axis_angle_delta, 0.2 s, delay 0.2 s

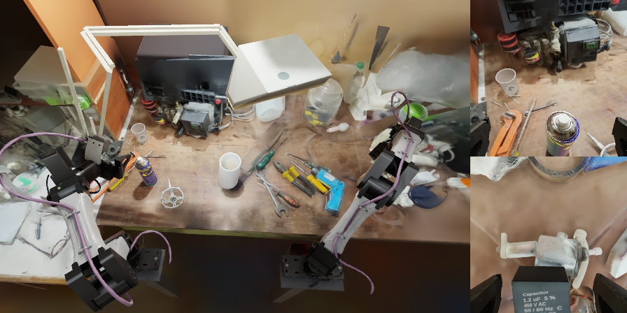R 390 -618 100, 15 -19 -97, -73 -68 2, 65. L 273 357 275, 87 -29 -40, -32 -95 -1, 89. Camera -187 -48 986, 55 2 -84, 5 -100 1

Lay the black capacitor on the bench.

right position: 0.0 0.4 -0.7; rotation: 0.71 -0.23 0.66 1.3; gripper: 2.6
left position: 0.0 0.0 0.0; gripper: 9.0
